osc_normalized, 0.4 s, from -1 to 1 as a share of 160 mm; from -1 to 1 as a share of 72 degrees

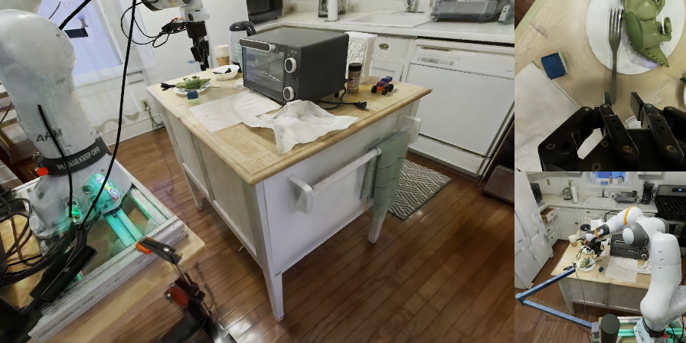R 582 325 112, 0 -1 -100, 83 56 0, 33. Camera -18 -644 377, 51 61 -60, 71 -70 -11

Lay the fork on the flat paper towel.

[0.013, -0.011, -0.269, 0.000, 0.000, 0.000, 0.25]
